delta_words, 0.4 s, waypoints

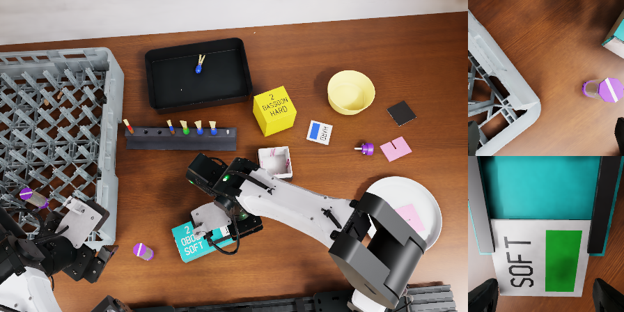R -2 855 186, 0 100 -1, -40 1 92, 64. L -283 761 126, 25 87 42, 84 2 -54, 92. Camera 915, -1 93 36, 100 1 0

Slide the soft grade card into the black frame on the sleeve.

R right 22 down 7 away 6 cw 1 close 1 L right 0 close 1
